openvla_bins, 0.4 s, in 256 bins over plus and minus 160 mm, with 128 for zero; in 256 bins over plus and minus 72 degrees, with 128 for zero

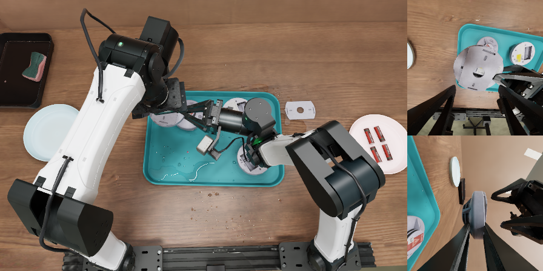R -47 -58 707, -97 -22 7, -2 -23 -97, 23. L -94 -63 657, 5 22 98, 99 -13 -2, 71. Camera 809, -1 -33 -94

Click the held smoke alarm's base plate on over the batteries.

128 129 128 72 113 133 0 128 120 128 122 114 56 194
